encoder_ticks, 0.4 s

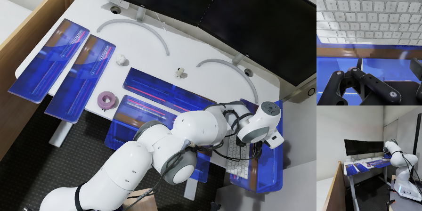R joints -46 52 -38 -68 14 132 40, 222 -808 68, -19 -40 -89, 92 -39 -2, 87. Camera -10 -4 994, 42 -31 -85, -14 -95 28
1522,2637,1613,1269,2207,3548,2498,87

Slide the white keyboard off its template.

1498,2670,1614,1327,2215,3531,2521,87
